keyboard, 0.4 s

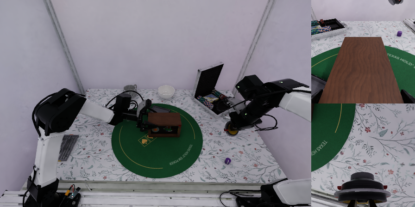R 324 474 399, -10 96 25, 96 3 28, 15. L -6 557 527, 97 26 0, 0 0 -100, 94. Camera 655, 0 65 76, 100 0 0

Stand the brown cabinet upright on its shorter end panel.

R> x15 L> x22
